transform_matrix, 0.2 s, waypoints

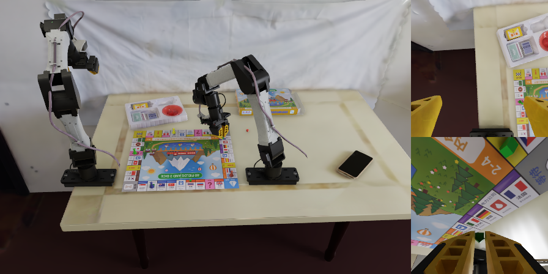R 210 -165 54, -27 -24 -93, 65 -76 1, 10. L 270 389 329, 48 -1 -87, -3 -100 0, 94. Camera -917 -80 923, 79 -1 -61, -1 -100 0
right matrix: 0.714 0.646 -0.269 0.210 0.601 -0.763 -0.238 -0.165 -0.359 0.008 -0.933 0.054; gripper: 0.010
left matrix: 0.874 -0.027 0.485 0.270 -0.022 -1.000 -0.015 0.389 0.485 0.002 -0.874 0.329; gripper: 0.094

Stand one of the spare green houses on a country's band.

right matrix: 0.664 0.682 -0.307 0.202 0.620 -0.731 -0.285 -0.159 -0.419 -0.001 -0.908 0.034; gripper: 0.004
